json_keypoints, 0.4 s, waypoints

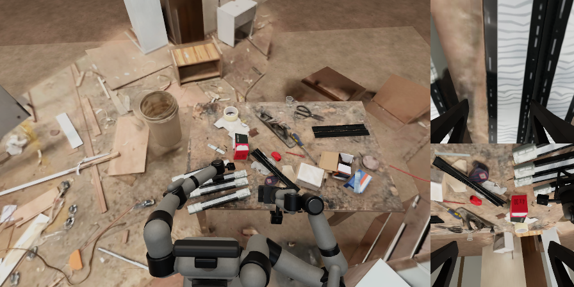R 274 -251 378, 54 2 -84, 1 100 3, 89. L 500 -7 36, 0 -1 -100, -97 -26 1, 61. Camera -117 -41 1350, 55 3 -84, 2 -100 -2
{"right": {"points": [210.1, -253.2, 479.5, 273.6, -305.0, 376.3, 275.2, -196.2, 380.1]}, "left": {"points": [500.1, -5.3, 156.4, 460.7, -17.6, 36.7, 538.6, 3.5, 36.1]}}

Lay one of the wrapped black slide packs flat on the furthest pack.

{"left": {"points": [502.6, -4.1, 150.4, 464.9, -15.3, 30.2, 542.3, 5.4, 30.7]}}
